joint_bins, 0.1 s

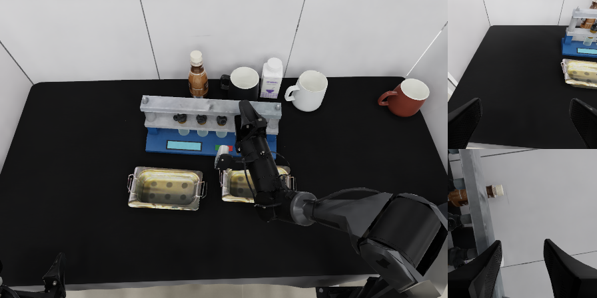R joints 41 102 -41 33 -66 -101, 400 -90 198, 98 20 8, -5 -15 99, 48. L joints 1 0 -28 1 62 1, 109 312 191, 85 4 -53, 3 -100 -3, 101. Camera -1 -10 755, 49 -5 -87, -7 -100 2

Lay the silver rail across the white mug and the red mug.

129 129 128 129 129 126 120 128 128 128 128 128 128 255
